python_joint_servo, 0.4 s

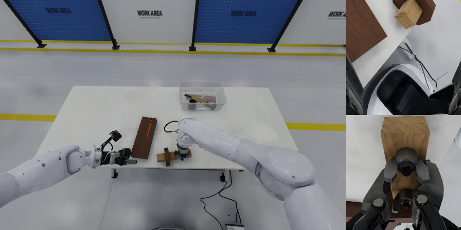R joints -9 -81 -10 -61 153 41 -61, 438 -17 49, -3 9 -100, -99 -17 2, 37. L joints 9 -29 28 -80 -16 -44 -11, 397 213 100, 20 -85 -48, -53 -51 68, 111. Camera 174 14 808, 56 2 -83, 3 -100 -1
right.servo_j([-0.160, -1.421, -0.169, -1.062, 2.668, 0.710, -1.056])
right.gripper.move(0.037)
left.servo_j([0.155, -0.508, 0.490, -1.390, -0.278, -0.774, -0.196])
left.gripper.move(0.111)

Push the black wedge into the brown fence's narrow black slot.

right.gripper.move(0.000)
left.servo_j([0.072, -0.518, 0.504, -1.348, -0.620, -0.583, -0.572])
left.gripper.move(0.112)
